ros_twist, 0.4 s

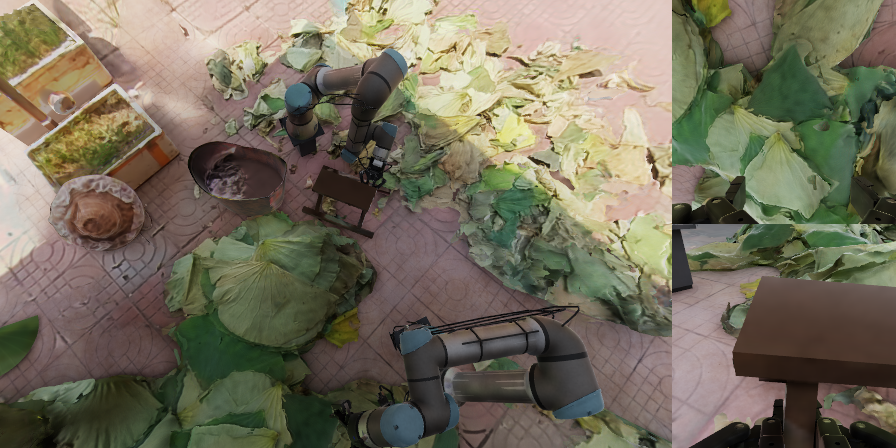R -137 -133 135, 61 55 -57, 70 -72 5, 22. L 379 614 617, 47 2 -88, -2 100 1, 87. Camera 295 418 1712, -14 -29 -95, -90 44 0

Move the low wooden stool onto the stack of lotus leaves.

right_twist: {linear: {x: 0.000, y: 0.000, z: 0.001}, angular: {x: 0.00, y: 0.00, z: 0.00}}
right_gripper: {position: 0.000}
left_twist: {linear: {x: 0.000, y: 0.000, z: 0.000}, angular: {x: 0.00, y: 0.00, z: 0.00}}
left_gripper: {position: 0.087}
